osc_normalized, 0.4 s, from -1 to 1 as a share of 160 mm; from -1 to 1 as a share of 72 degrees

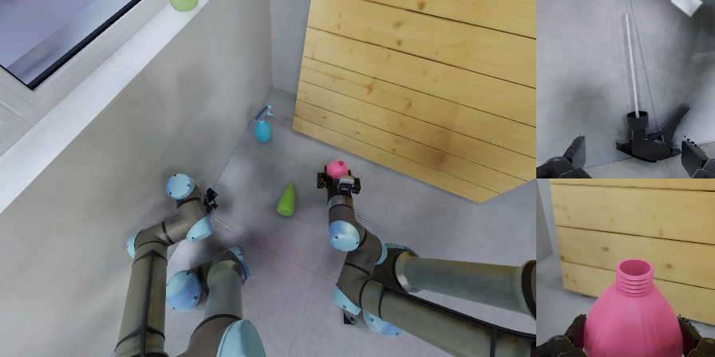R 447 -176 227, 90 -8 -44, -9 -100 0, 81. L 298 338 84, 7 8 -99, -83 56 -1, 87. Camera 59 15 965, 41 7 -91, 9 -99 -4

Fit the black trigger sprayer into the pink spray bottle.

[0.000, 0.000, 0.000, 0.000, 0.000, 0.000, 0.05, -0.025, 0.024, -0.031, 0.006, 0.009, 0.032, -0.99]
